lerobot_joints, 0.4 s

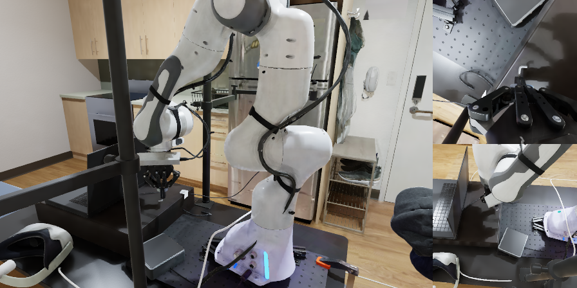R joints 118 -6 56 -154 9 150 45, 401 -55 121, -2 0 -100, 87 49 -2, 3. Camera -149 623 574, 43 -85 -30, -89 -45 0
{"j1.pos": 117.8, "j2.pos": -5.8, "j3.pos": 56.1, "j4.pos": -154.3, "j5.pos": 9.2, "j6.pos": 149.7, "j7.pos": 45.2, "grip.pos": 4}

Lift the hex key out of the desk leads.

{"j1.pos": 115.4, "j2.pos": 1.3, "j3.pos": 56.5, "j4.pos": -152.7, "j5.pos": -2.1, "j6.pos": 153.4, "j7.pos": 53.5, "grip.pos": 0}
